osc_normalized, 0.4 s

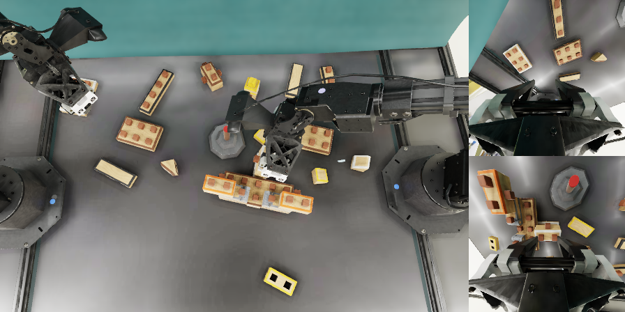R 71 -98 72, -12 19 -97, 95 -26 -17, 45. L 182 297 146, 2 -1 -100, -65 -76 -1, 50. Camera -120 -7 704, 29 -2 -96, -3 -100 1

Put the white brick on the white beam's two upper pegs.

[-0.001, 0.023, 0.006, -0.010, -0.016, 0.000, 1.00, 0.000, 0.000, 0.000, 0.000, 0.000, 0.000, -0.65]
